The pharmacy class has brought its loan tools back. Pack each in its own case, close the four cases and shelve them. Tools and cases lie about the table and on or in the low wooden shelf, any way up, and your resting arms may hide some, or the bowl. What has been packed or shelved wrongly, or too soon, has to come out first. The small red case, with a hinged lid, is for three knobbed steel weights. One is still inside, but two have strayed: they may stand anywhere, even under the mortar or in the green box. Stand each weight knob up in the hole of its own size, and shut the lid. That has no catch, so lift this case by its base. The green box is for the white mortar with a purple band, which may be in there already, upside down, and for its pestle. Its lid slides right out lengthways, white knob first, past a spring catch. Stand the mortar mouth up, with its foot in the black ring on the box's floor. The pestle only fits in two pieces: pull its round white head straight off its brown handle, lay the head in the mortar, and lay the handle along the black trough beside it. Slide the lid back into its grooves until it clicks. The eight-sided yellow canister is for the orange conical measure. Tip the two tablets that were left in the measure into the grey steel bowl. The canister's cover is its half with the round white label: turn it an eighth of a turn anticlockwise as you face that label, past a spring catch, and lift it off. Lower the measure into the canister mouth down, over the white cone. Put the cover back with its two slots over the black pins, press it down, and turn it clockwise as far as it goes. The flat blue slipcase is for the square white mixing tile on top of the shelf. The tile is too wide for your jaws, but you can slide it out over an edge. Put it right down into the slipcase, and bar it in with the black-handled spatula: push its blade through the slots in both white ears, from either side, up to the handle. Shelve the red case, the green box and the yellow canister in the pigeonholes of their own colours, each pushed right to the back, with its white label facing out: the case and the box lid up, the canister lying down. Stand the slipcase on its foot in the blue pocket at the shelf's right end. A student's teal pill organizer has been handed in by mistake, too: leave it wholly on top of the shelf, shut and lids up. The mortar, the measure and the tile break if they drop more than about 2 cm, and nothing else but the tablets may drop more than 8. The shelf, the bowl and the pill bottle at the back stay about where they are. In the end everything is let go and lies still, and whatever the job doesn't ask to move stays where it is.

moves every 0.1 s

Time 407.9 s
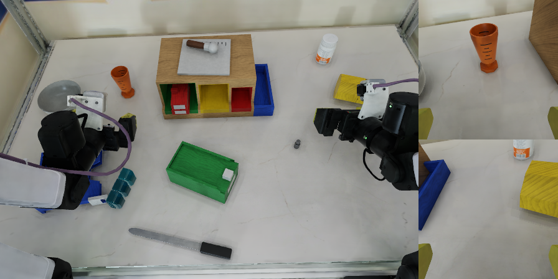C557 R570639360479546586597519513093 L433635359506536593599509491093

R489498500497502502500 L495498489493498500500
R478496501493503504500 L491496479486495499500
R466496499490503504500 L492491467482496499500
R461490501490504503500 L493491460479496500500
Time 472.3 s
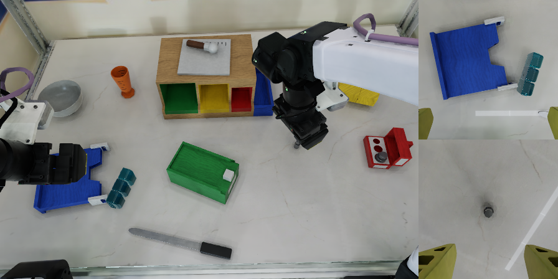C557 R544637343521597511546500411053 L424613312497591541600503500093

R502504504501500497500
R501501502
hold
hold
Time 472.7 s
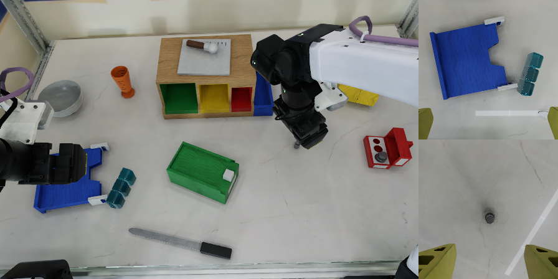C557 R544638343523597512546500411053 L424613312497591541600503500093

hold
hold
R505509503
R509517506500499500500
R510518506
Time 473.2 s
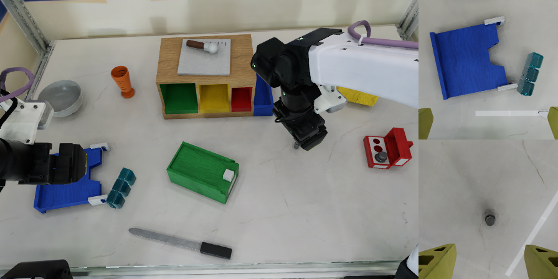C557 R545641343523597512546500411053 L424613312497591541600503500093

R510519507
R508517508
R507515506
R505514504
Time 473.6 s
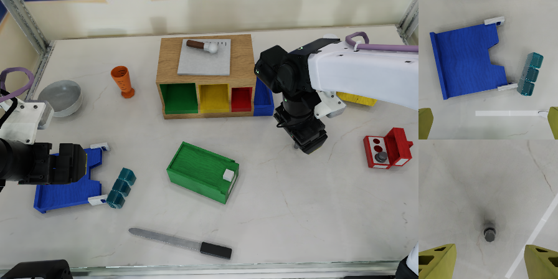C557 R546646344523597512546500411053 L424613312497591541600503500093

R504513504
R504512503
R504510503
R504509502
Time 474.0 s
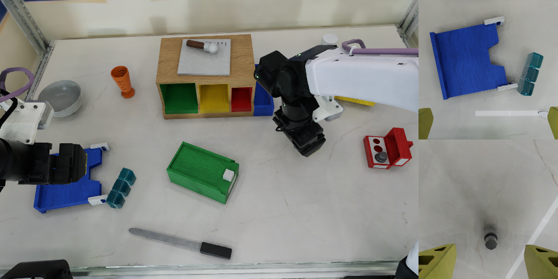C557 R546649345523597512547500412053 L424613312497591541600503500093

R503509501
R503510500
R503508500
R503506500
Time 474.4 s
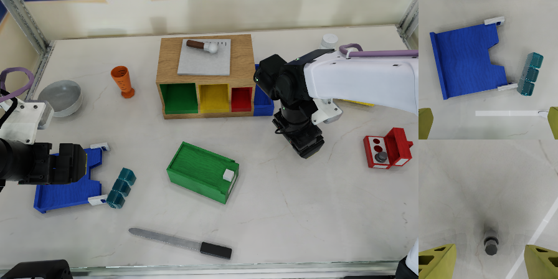C557 R546651345523597512547500412053 L424613312497591541600503500093

R503503500
R503503500
R503502500
R503502500
R503502500
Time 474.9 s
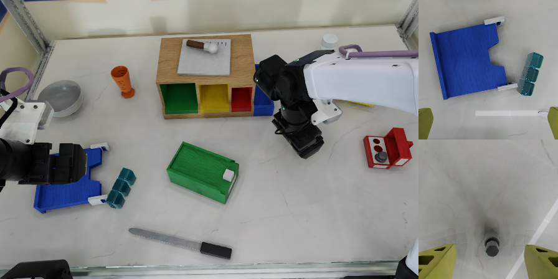C557 R546651345522597513547501412053 L424613312497591541600503500093

R503502500
R502501500
hold
hold
